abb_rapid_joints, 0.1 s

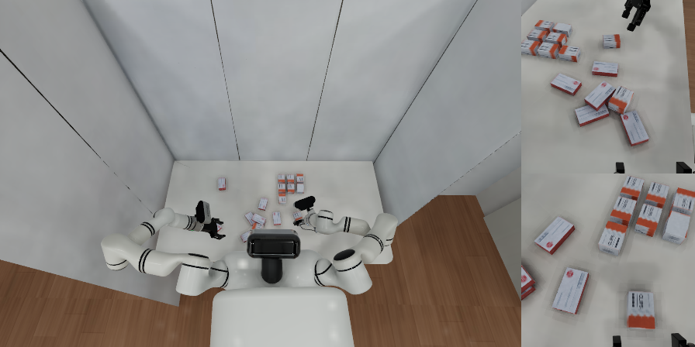R joints 35 81 -143 -115 -144 -68 236, 317 -165 90, 34 15 -93, 37 -93 -1, 57. L joints -15 -48 133 101 57 45 -101, 254 226 160, 12 -56 -82, -98 -21 0, 59. Camera -159 16 1396, 50 2 -87, -1 -100 -2
T_ROB_R: MoveAbsJ [34.7,80.7,-142.5,-114.5,-143.6,-68.3,236.2], vmax, fine, tool0;
T_ROB_R: g_MoveTo 57.5;
T_ROB_L: MoveAbsJ [-15.3,-47.8,133.1,100.8,56.6,44.6,-100.7], vmax, fine, tool0;
T_ROB_L: g_MoveTo 58.6;

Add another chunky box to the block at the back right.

T_ROB_R: MoveAbsJ [35.4,82.7,-142.3,-112.8,-144.1,-70.1,238.2], vmax, fine, tool0;
T_ROB_R: g_MoveTo 59.4;
T_ROB_L: MoveAbsJ [-13.1,-46.6,131.8,99.1,55.1,46.9,-97.7], vmax, fine, tool0;
T_ROB_L: g_MoveTo 59.4;
